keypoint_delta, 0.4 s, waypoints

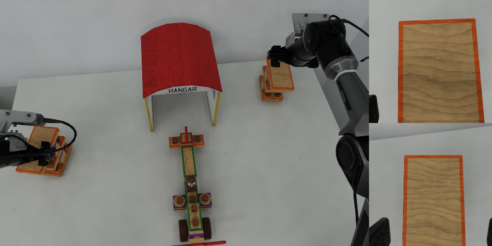R 285 603 549, 2 88 48, 100 0 -3, 74. L -371 647 304, 5 87 50, 99 0 -10, 92. Camera 772, 0 86 51, 100 0 0

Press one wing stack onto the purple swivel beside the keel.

R498496498495500500504500501 L500500500505500499496500500
